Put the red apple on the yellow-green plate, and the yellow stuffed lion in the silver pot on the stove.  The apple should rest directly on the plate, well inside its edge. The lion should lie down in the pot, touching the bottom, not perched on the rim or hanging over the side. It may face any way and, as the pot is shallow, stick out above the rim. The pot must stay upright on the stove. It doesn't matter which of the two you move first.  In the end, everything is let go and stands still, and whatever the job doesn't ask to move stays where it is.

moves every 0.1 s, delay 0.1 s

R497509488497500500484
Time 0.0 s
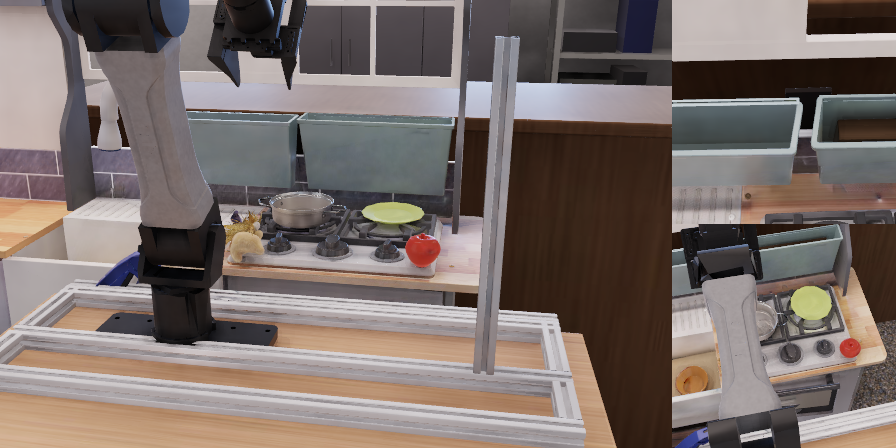C519 R475539515514565575598502480075

R494517476493500501484
R489534454487500502500
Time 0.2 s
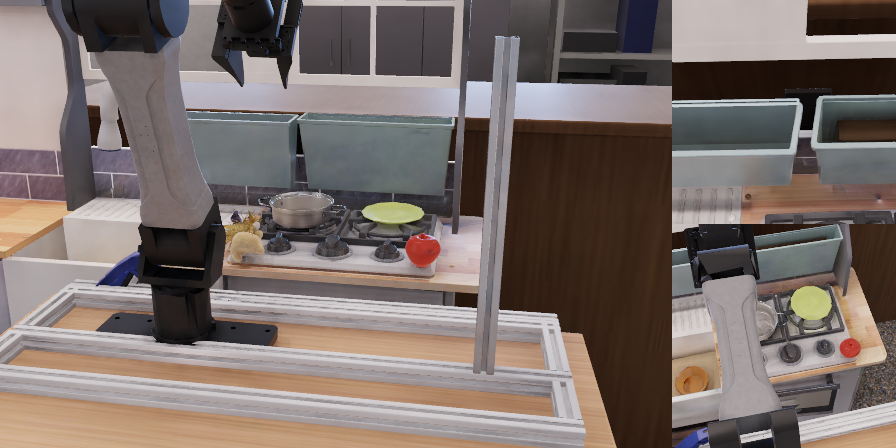C519 R475538514514564575598502480058

R485551439481500503505
R483561432478499503500
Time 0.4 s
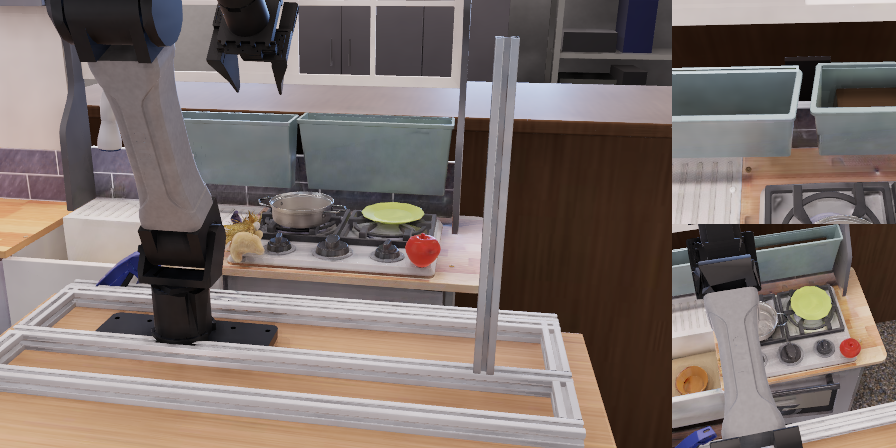C519 R473542506513569571598502480059

R483560433479499502500
R485555438480500502500
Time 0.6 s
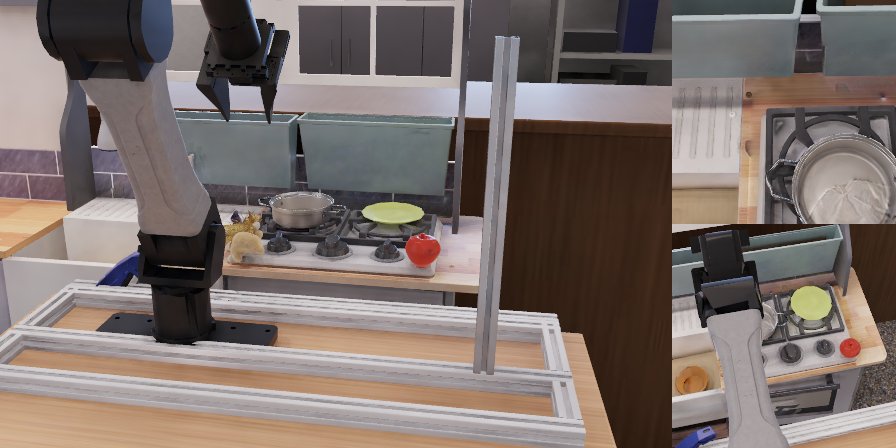C519 R470550495511576564598502481057

R487549444482500502500
R491539458486501501500
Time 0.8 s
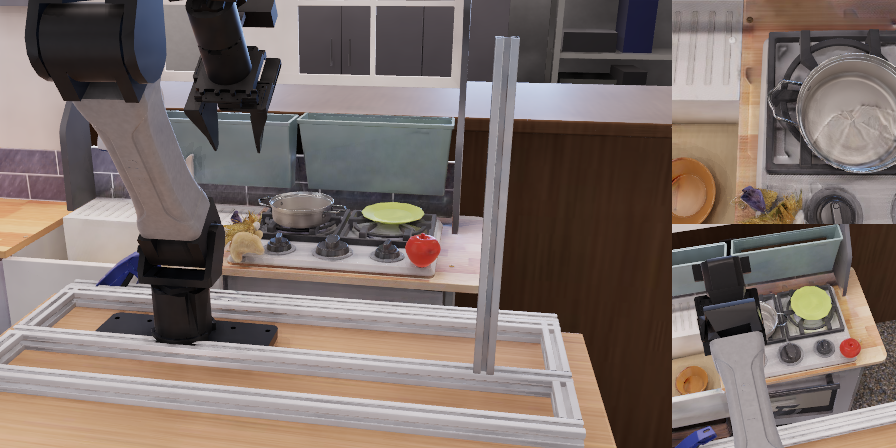C519 R468557485509582556598501482057

R493532467488501501500
R496523480491501500500
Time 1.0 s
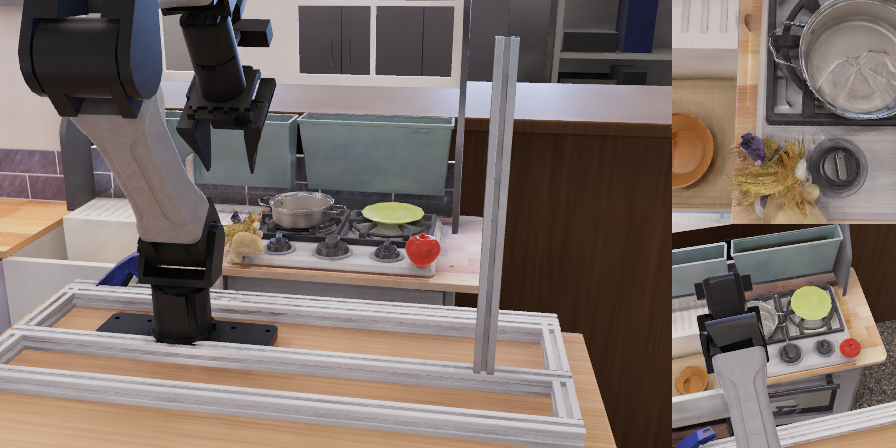C519 R466562479509585552598501482057

R498518486493501500500
R499515490494502500500
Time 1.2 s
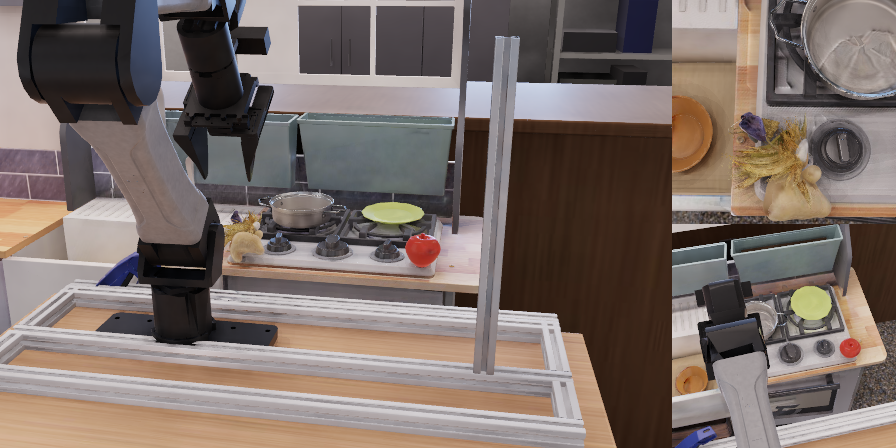C519 R466563477508586550598501482057

R499514490494502500500
R499514491494501500500
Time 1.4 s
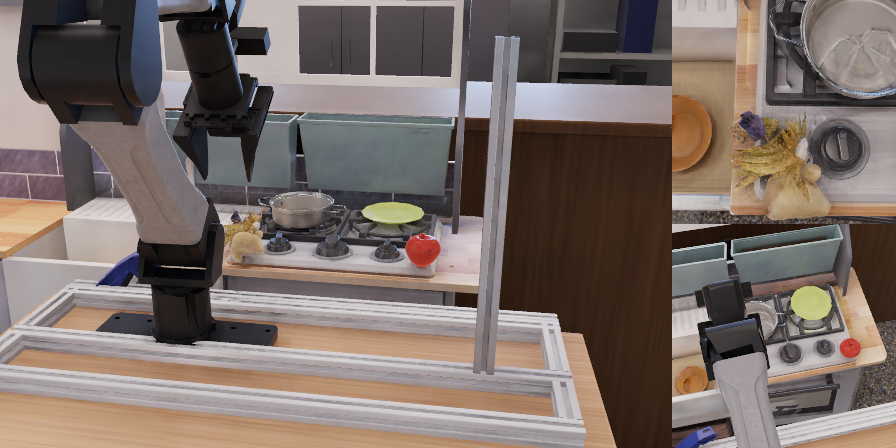C519 R466563477509586551598501482057

R499514491494501500500
R499511492495501501500
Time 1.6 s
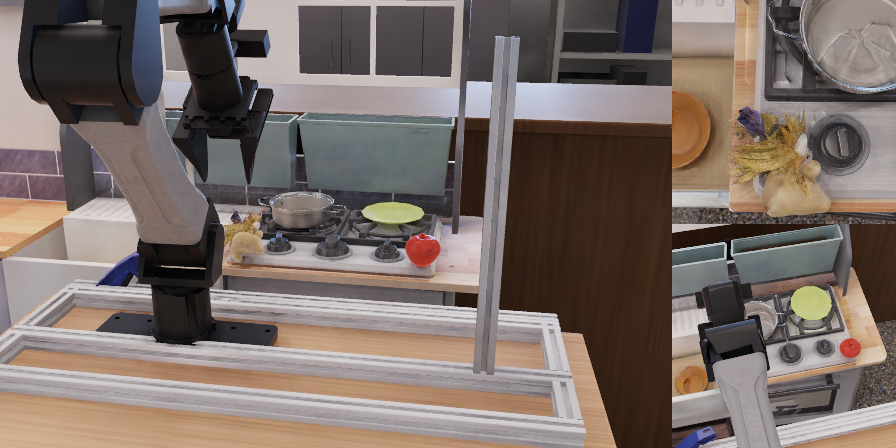C519 R465564476509587549598500482057

R499507495497501500500
R500504498
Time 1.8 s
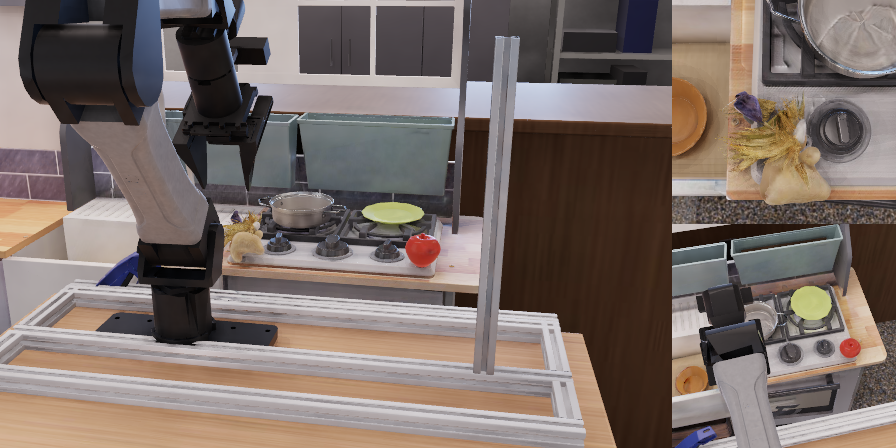C519 R465566475509588547598500481057

R500502499
hold
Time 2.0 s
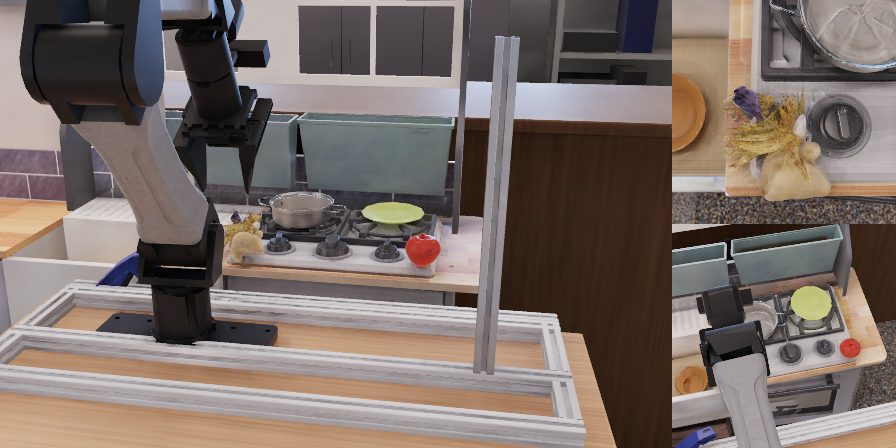C519 R465566475509588546598500481057

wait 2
R503509508503497500500
R506518515506495500500
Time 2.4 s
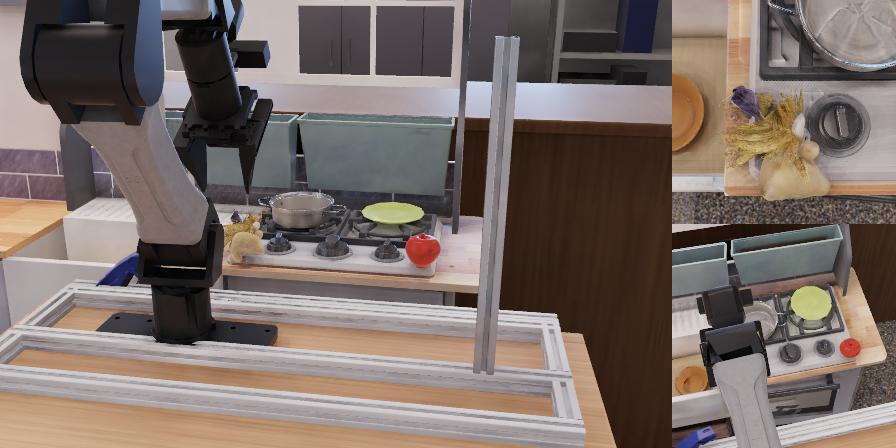C519 R465567475509588547598500481057

R508532523510490500500
R509541527512486501500
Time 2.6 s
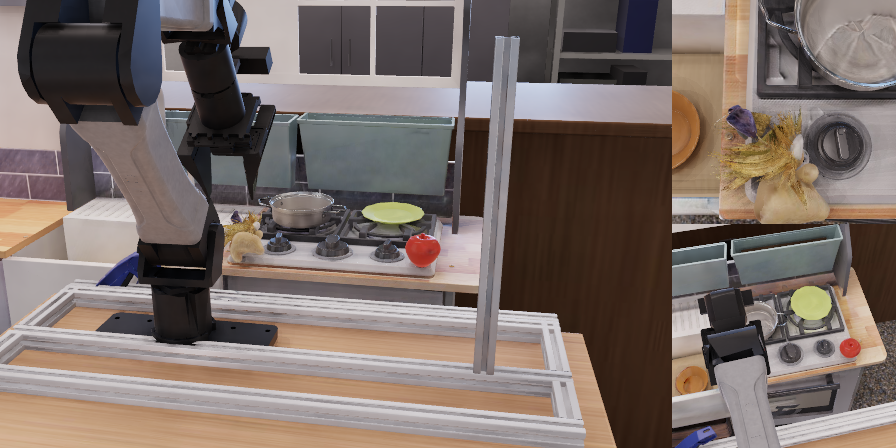C519 R467571479510585551598499481057

R506542522507487501500
R501539515501489502500
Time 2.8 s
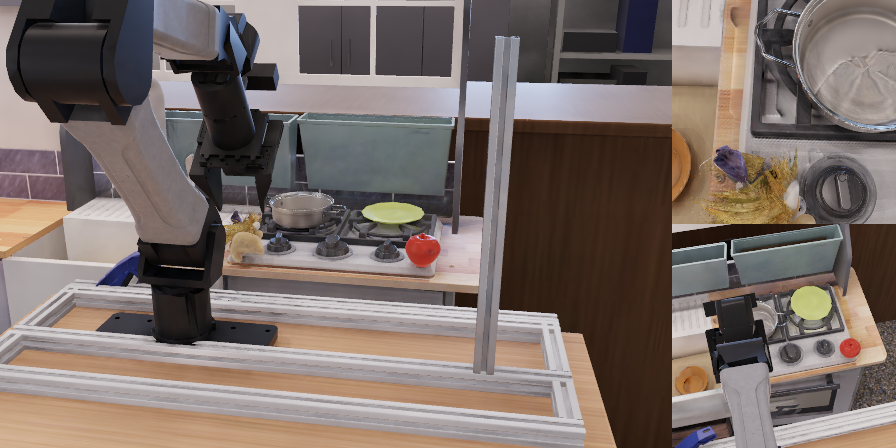C519 R469578484509581558599500485057

R498530511500492502500
R499522509500495501500
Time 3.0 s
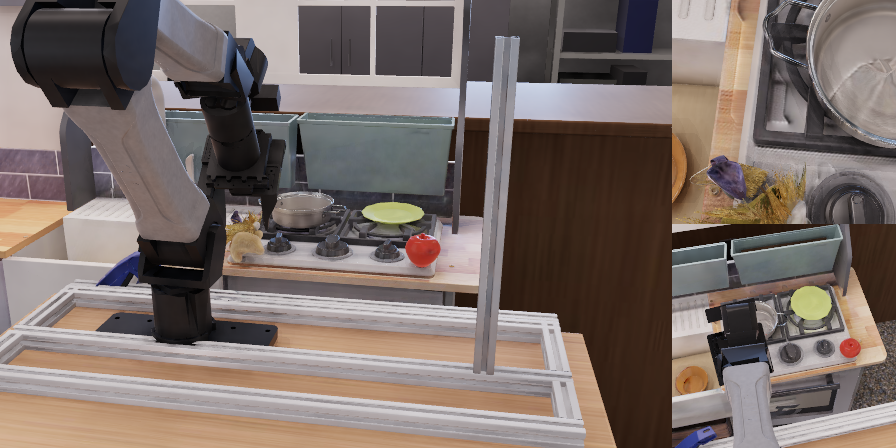C519 R469584486505581559599501490057

R500517506500497501500
R500515506
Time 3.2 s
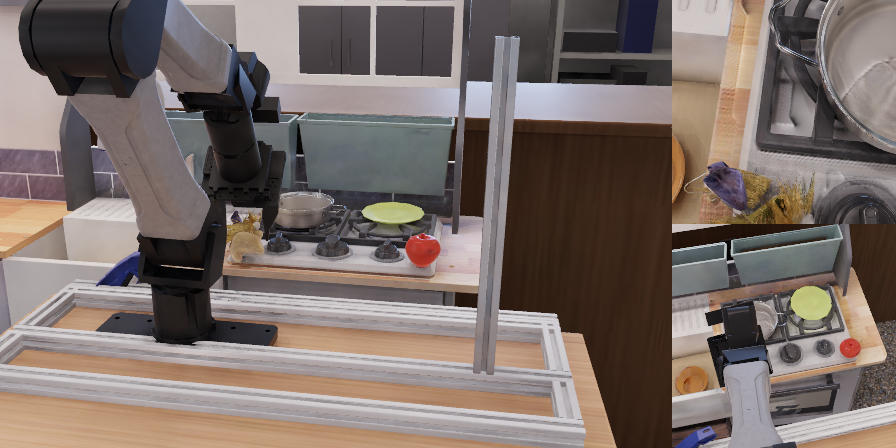C519 R469588488504581559600501491057

R499510504
R499505502
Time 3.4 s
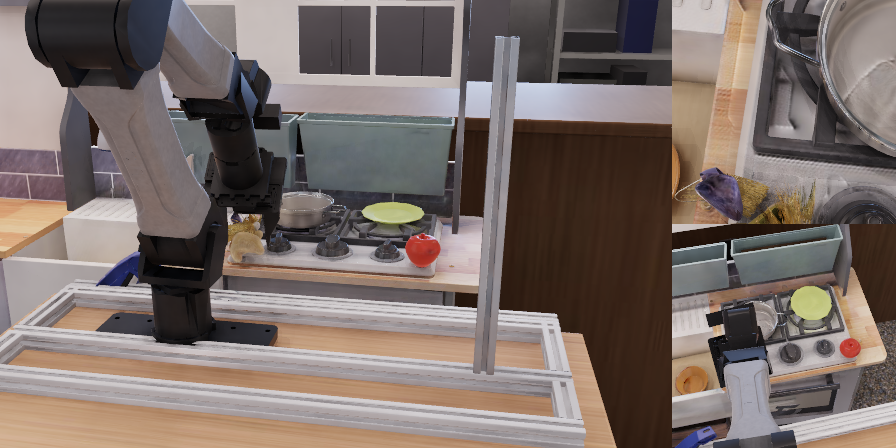C519 R470590488504581558600501491057

R500500502
R500499503
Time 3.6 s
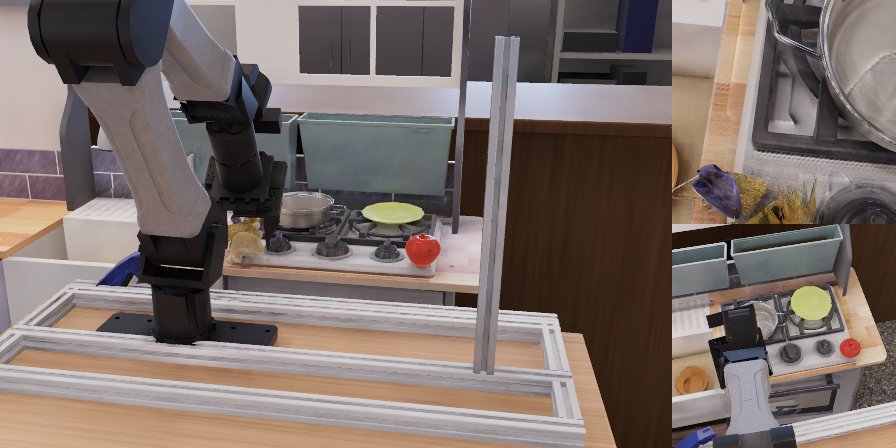C519 R470591488504582558600501491057

R499499503
R499499503
R500499502
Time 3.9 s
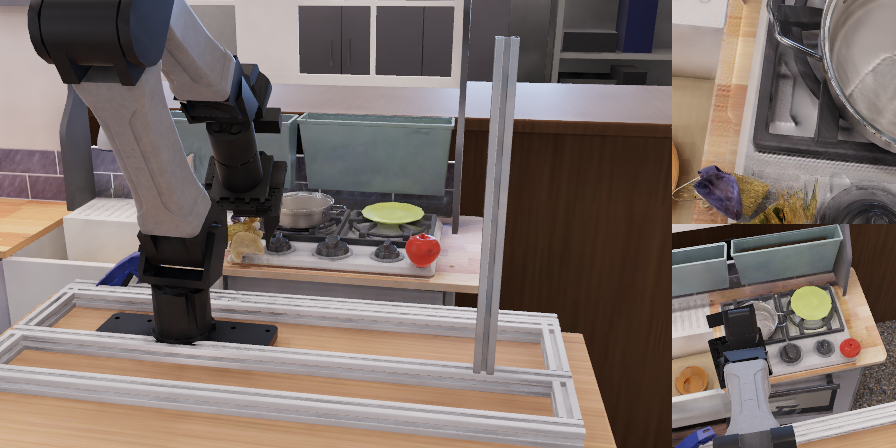C519 R469591488504581558600501492057

hold
hold
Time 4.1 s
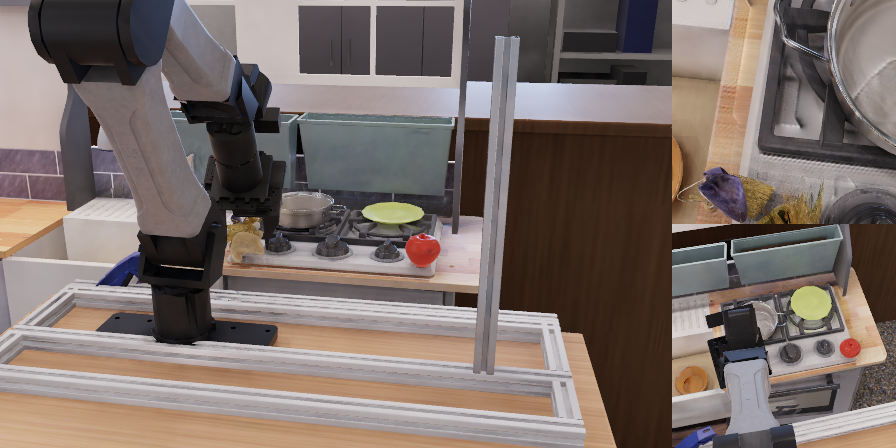C519 R469591489503581558600502493057

hold
hold
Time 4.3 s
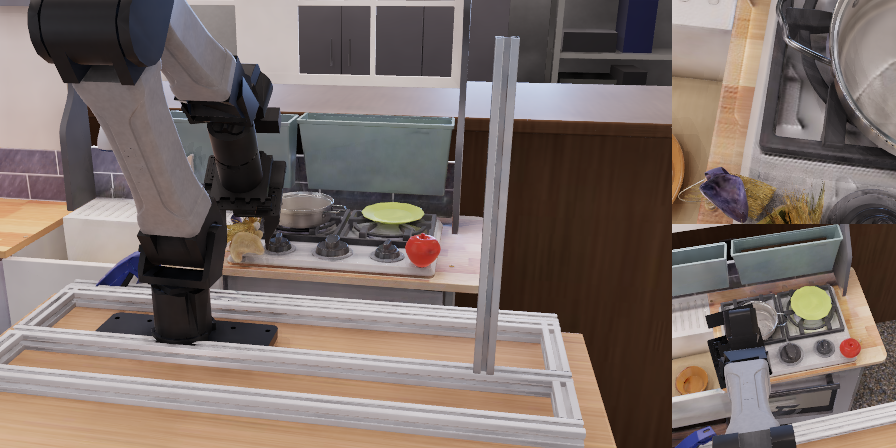C519 R469591489502581558600502494057

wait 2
R500500501500500500493
R500500501500500500493
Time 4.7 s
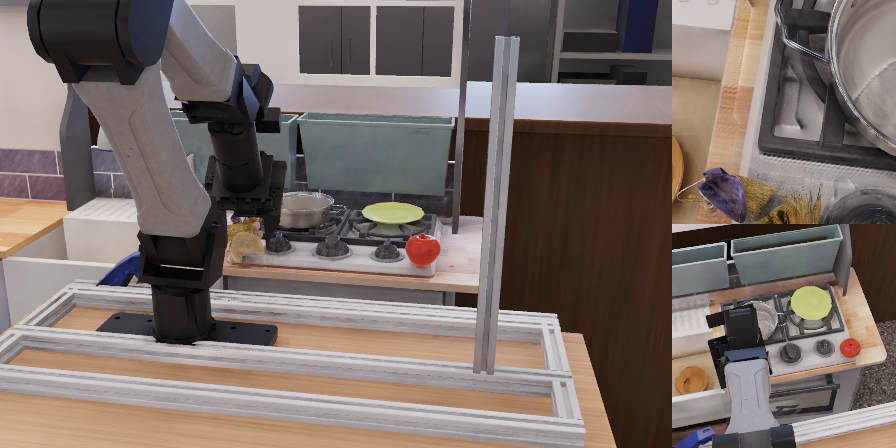C519 R469591489502581559600502493056

R500499501500500500487
R500499501501500500487
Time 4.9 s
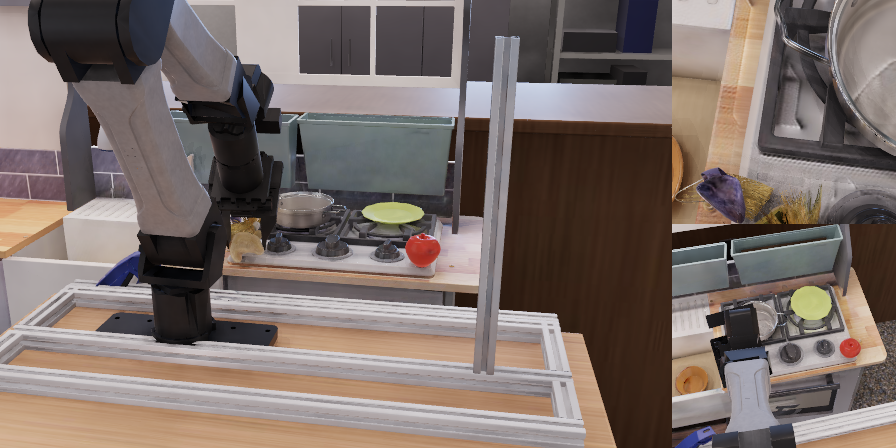C519 R469591489502581558600502493046

R500499501501500500487
R500499500501500500487
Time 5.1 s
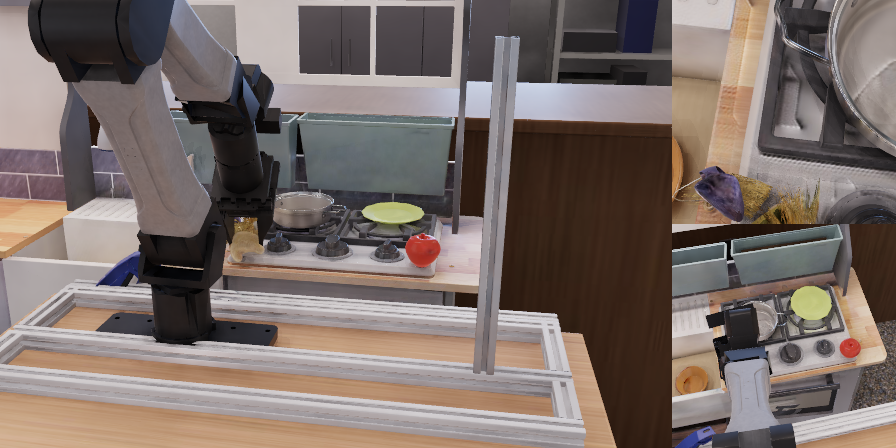C519 R469591489502581559600502493037

R500499500500500500493
R500499500500500500487
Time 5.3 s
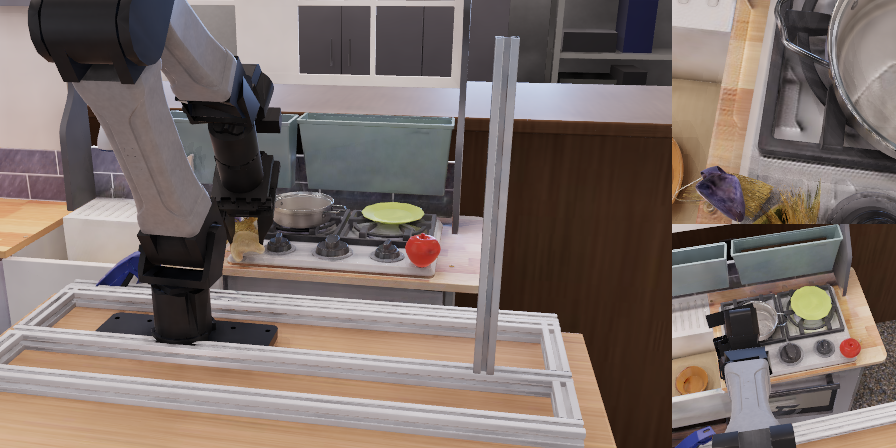C519 R469591489502581559600502494036

R500499500500500500493
R500499500500500500493
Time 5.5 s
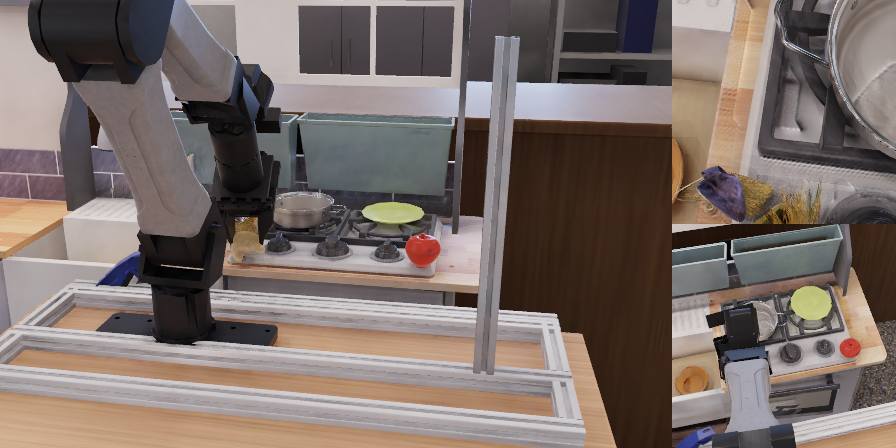C519 R469591489502581559600502494035

R501489504500500500493
R502478507
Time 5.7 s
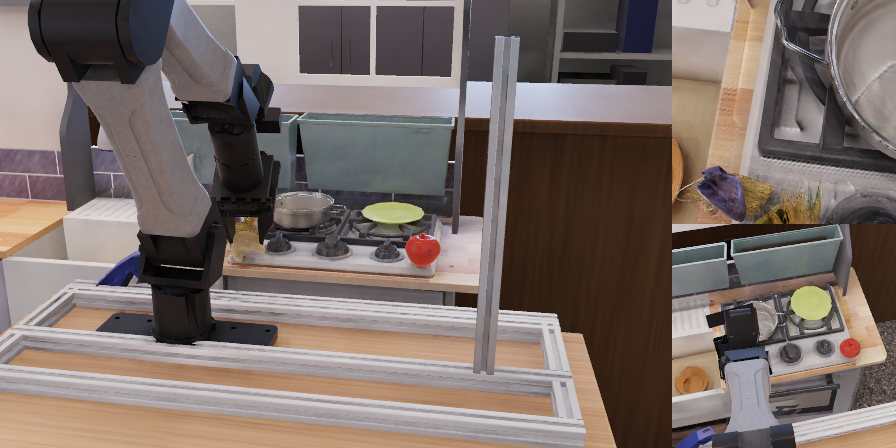C519 R469591489502581558600502493035

R505457514499500499490
R508439521499500498490
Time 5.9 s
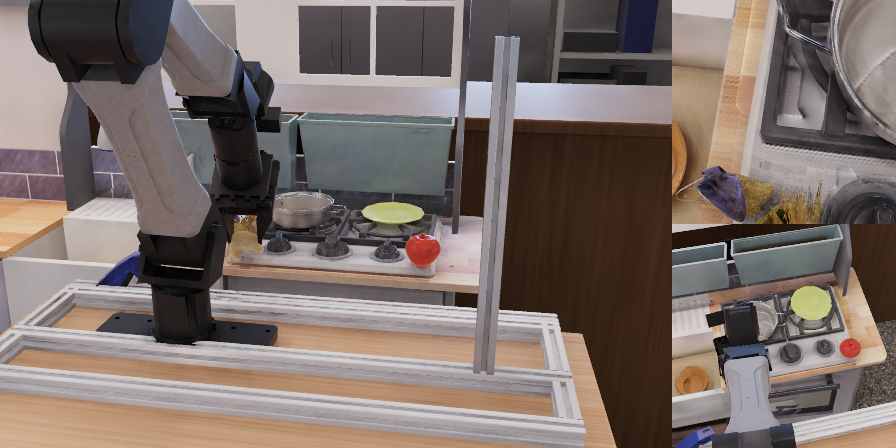C519 R469589487501583555600503493035

R520440533498500498490
R531451540497500497490
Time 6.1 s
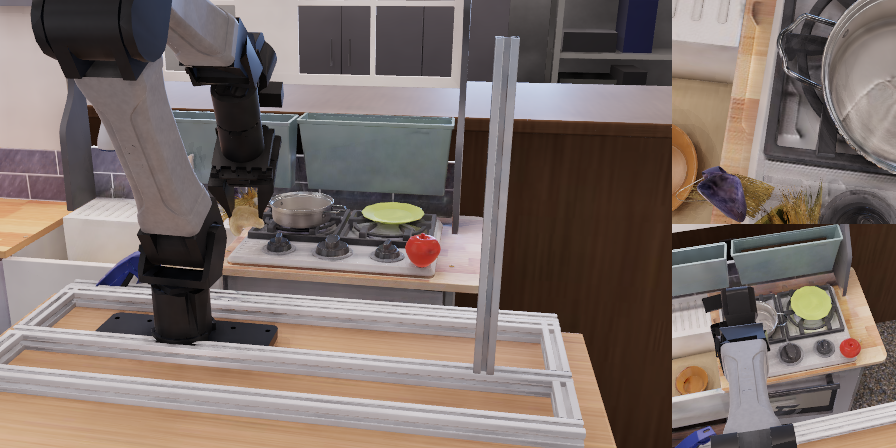C519 R470579490501585553600503493035

R535474539495500498490
R532488534495499498490
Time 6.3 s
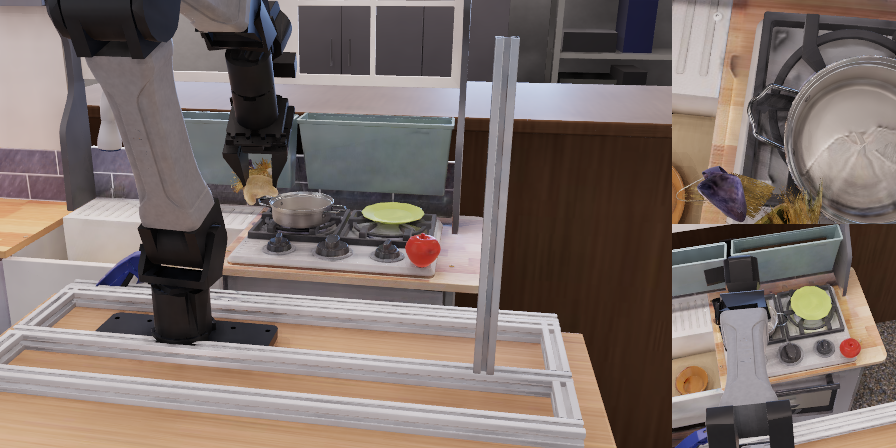C519 R476572497503586551600502492035

R524496526496498499490
R518497520497498499490
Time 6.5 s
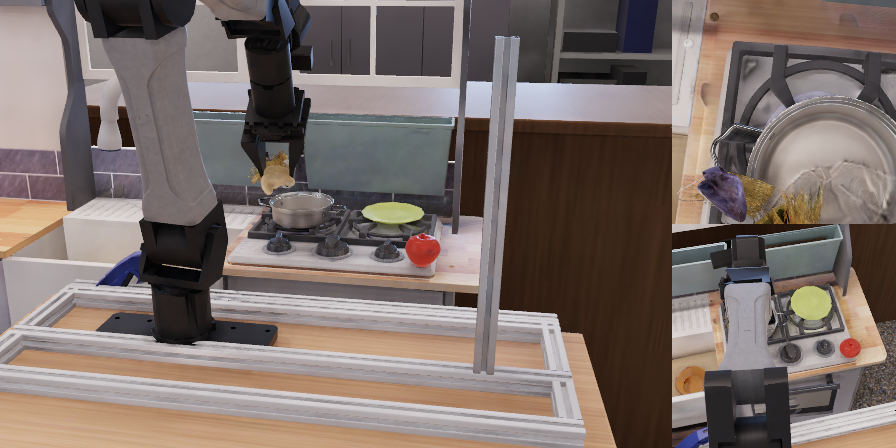C519 R481571502503588548600501491035

R510496513
R505495509
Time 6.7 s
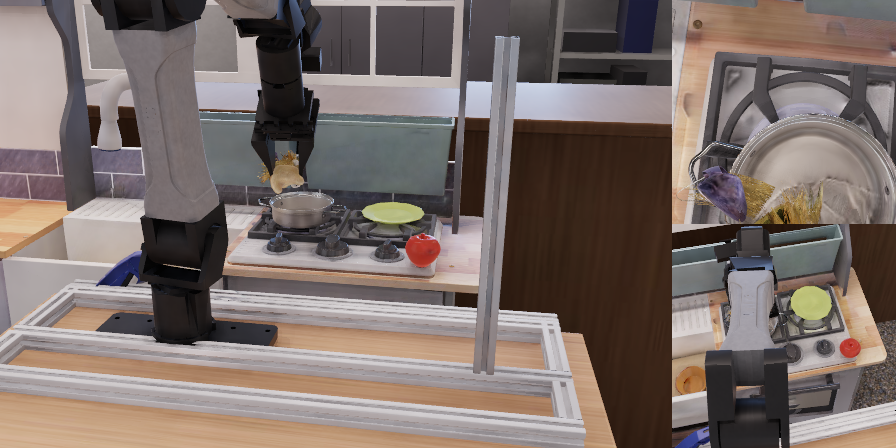C519 R483571504503589546600501492035

R502496506
R502496505
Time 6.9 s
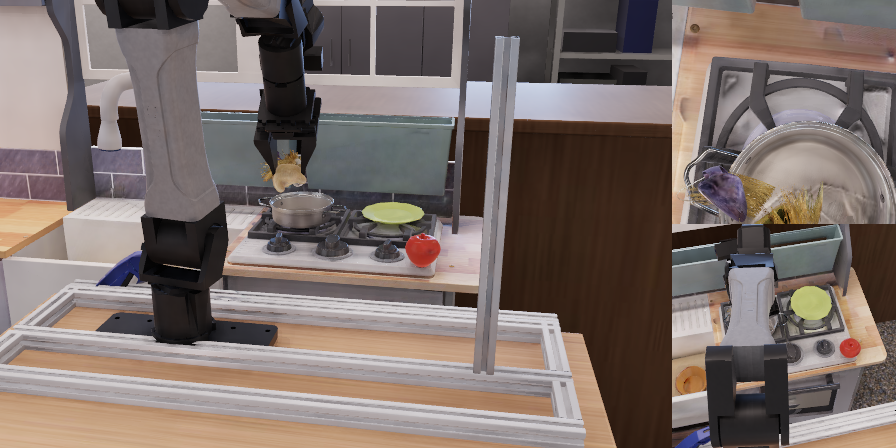C519 R484571505503589546600500492035

R502497504
R501499502
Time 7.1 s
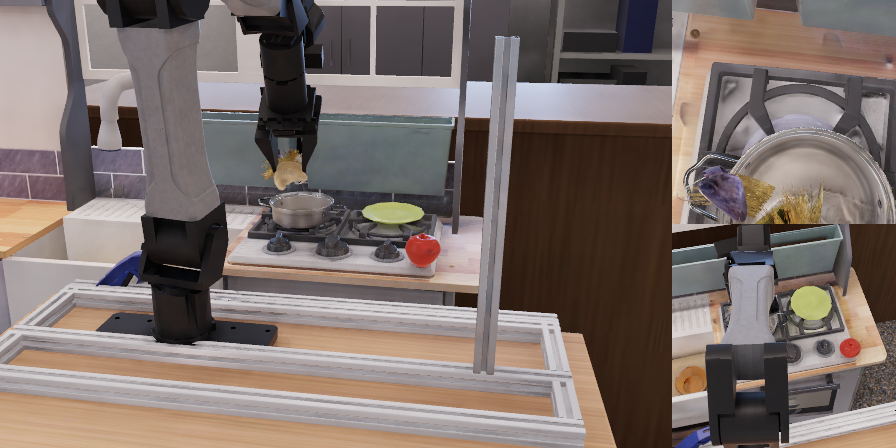C519 R484570506503589546600500493035

hold
hold
